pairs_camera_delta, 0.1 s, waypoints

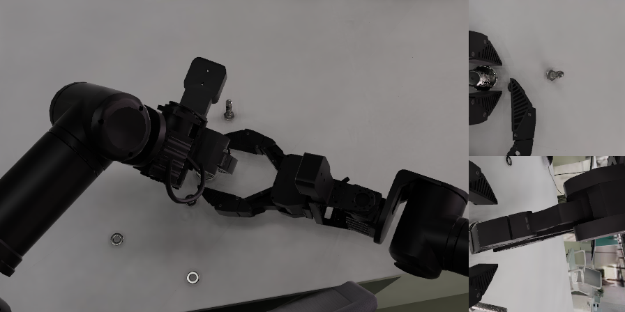R -38 15 1050, -90 -21 38, 34 -89 31, 80. L -40 5 1057, 10 12 99, 92 37 -13, 35. Camera 1033, 0 -33 -94

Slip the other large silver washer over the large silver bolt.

R: position x=+0 y=+0 z=+0 rotation rx=-0.1 ry=+0.2 rz=-0.1 grip=+1 | L: position x=-1 y=-1 z=+0 rotation rx=-0.1 ry=+0.1 rz=+0.0 grip=+14
